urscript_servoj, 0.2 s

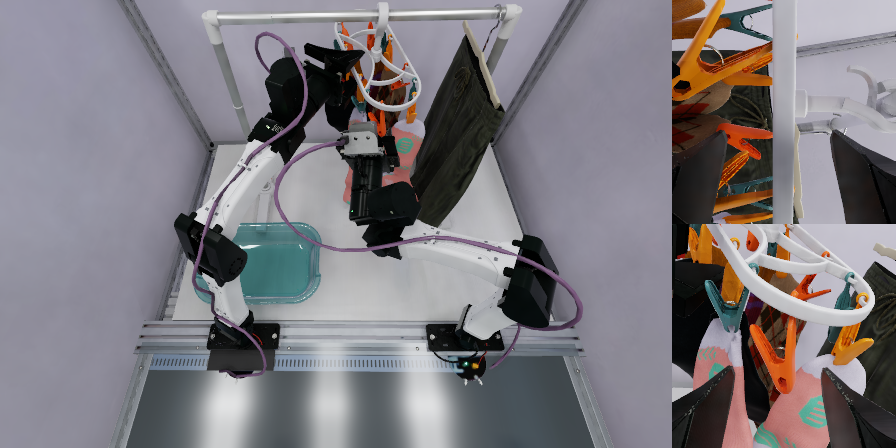R joints 60 91 72 60 60 -52, 340 -47 438, 94 -10 32, -19 -95 24, 55. L joints -29 108 116 -3 4 -83, 488 -10 484, 84 -53 8, -14 -6 99, 70. Camera -122 17 865, 49 3 -87, 1 -100 -3
servoj([1.0402, 1.5961, 1.2583, 1.0541, 1.0421, -0.9142]) # right
rq_move(94) # right
servoj([-0.4999, 1.8858, 2.0289, -0.0562, 0.0692, -1.4460]) # left
rq_move(49) # left

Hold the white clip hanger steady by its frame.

servoj([1.0409, 1.5929, 1.2433, 1.0378, 1.0245, -0.8821]) # right
rq_move(90) # right
servoj([-0.5019, 1.8819, 2.0344, -0.0648, 0.0518, -1.4258]) # left
